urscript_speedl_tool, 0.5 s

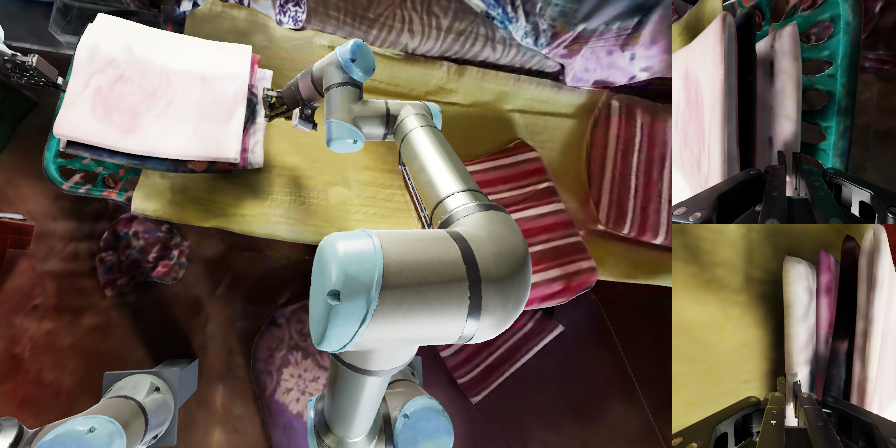R -88 770 416, -61 79 5, -79 -61 5, 9. L -557 755 447, 61 79 -5, -79 61 5, 9. Camera 836, 11 98 17, 99 -11 0

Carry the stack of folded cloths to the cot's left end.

speedl(in_tool([-0.001, -0.012, 0.012, -0.08, 0.00, 0.00]), a=5) # right
rq_move(255) # right
speedl(in_tool([0.000, 0.012, 0.011, 0.08, 0.00, 0.00]), a=5) # left
rq_move(255) # left
